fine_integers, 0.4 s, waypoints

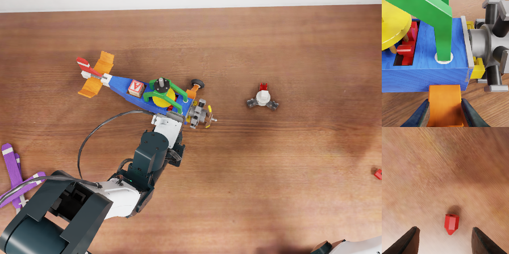R 218 -444 98, 29 30 -91, 75 -66 2, 45. L 341 57 62, 79 -35 -51, -41 -91 -1, 26. Camera 24 20 904, 36 0 -93, -3 -100 -1
21780,-44369,9839,-26606,-12113,-5892,4520,34094,5739,6239,25102,-5414,14340,2570

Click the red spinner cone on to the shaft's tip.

20575,-46792,8684,-26871,-12108,-5228,4594,34094,5739,6239,25102,-5414,14342,0
